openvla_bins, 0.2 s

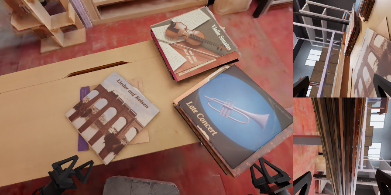R 397 236 603, -35 -79 51, -14 -49 -86, 90. L -221 223 585, 70 -69 18, 25 48 84, 89. Camera 725, -10 -38 -92

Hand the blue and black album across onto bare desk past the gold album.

128 115 134 126 128 128 255 132 135 127 138 120 139 253
